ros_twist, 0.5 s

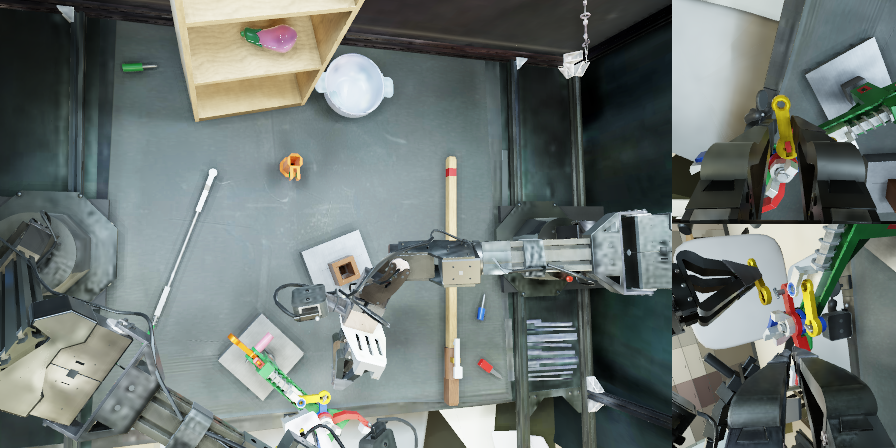R -198 23 186, -82 29 -48, 46 -14 -87, 0. L -290 94 173, -5 7 -100, 96 28 -3, 11. Camera -4 200 850, 6 -26 -96, -1 -97 26

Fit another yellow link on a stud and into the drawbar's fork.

right_twist: {linear: {x: 0.000, y: 0.001, z: 0.000}, angular: {x: 0.00, y: 0.00, z: 0.00}}
right_gripper: {position: 0.000}
left_twist: {linear: {x: 0.000, y: 0.000, z: -0.001}, angular: {x: 0.00, y: 0.00, z: 0.00}}
left_gripper: {position: 0.000}
